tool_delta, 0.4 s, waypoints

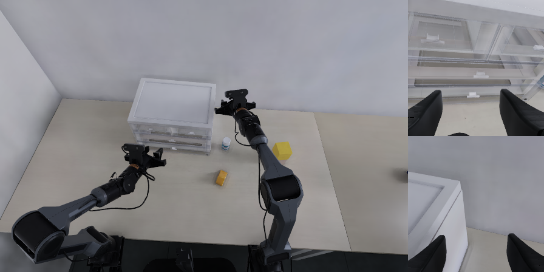R 129 757 652, -19 46 87, 98 0 21, 56. L -178 826 452, 30 45 84, 95 -20 -23, 53. Camera 1016, 2 84 53, 100 -3 0

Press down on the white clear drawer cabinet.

R521387481518471486501 L422517591522486510499
